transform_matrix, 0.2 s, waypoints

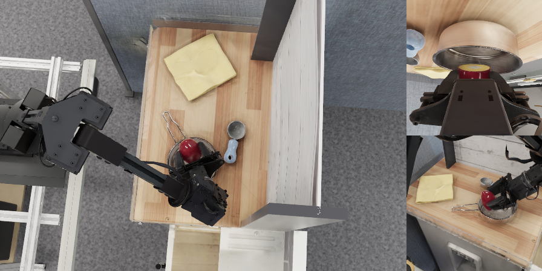R 288 -24 48, -31 69 -65, -88 -46 -7, 40. Camera 325 -188 959, -2 22 -98, 100 8 0
matrix: 0.347 -0.884 -0.312 0.288 -0.558 -0.462 0.690 -0.024 -0.754 -0.066 -0.654 0.048; gripper: 0.040

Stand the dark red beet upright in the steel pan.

matrix: 0.271 -0.914 -0.301 0.288 -0.550 -0.404 0.731 -0.029 -0.790 -0.032 -0.612 0.037; gripper: 0.027
